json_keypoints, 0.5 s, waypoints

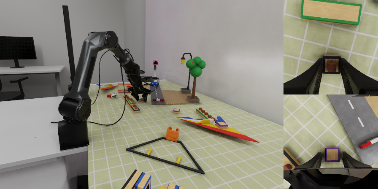R 367 22 15, 35 32 -88, 68 -74 1, 47. L 439 390 21, 28 7 -96, 20 -98 -1, 30. Camera 32 -842 319, 35 89 -28, 93 -36 1
{"right": {"points": [324.7, -16.0, 120.7, 344.4, 46.9, 14.9, 390.0, -2.7, 15.4]}, "left": {"points": [405.6, 382.5, 135.6, 443.9, 365.7, 20.3, 434.0, 415.0, 20.9]}}

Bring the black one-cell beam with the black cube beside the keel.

{"right": {"points": [324.8, -15.8, 120.9, 344.6, 46.9, 15.0, 390.2, -2.7, 15.6]}, "left": {"points": [399.2, 330.7, 188.5, 432.4, 324.3, 72.9, 430.6, 344.2, 73.0]}}
